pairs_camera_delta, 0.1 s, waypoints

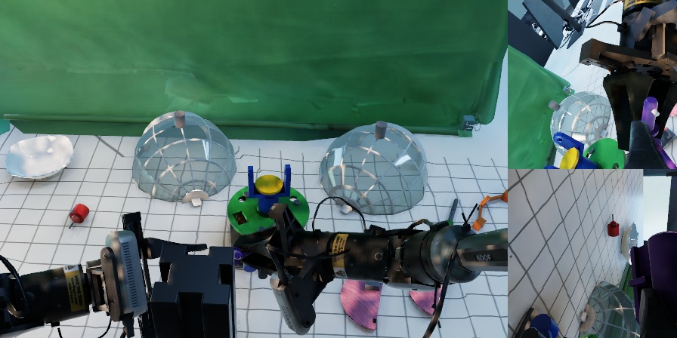R -8 109 753, -85 1 53, -31 -82 -48, 19. L -65 113 666, 91 -15 38, 18 98 -4, 28. Camera 718, 0 -77 -64

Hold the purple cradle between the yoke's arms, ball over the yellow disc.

R: position x=-1 y=-1 z=-1 rotation rx=+0.2 ry=-0.5 rz=+0.4 grip=-13 | L: position x=+1 y=+0 z=+0 rotation rx=+0.2 ry=+0.1 rz=+0.3 grip=+1
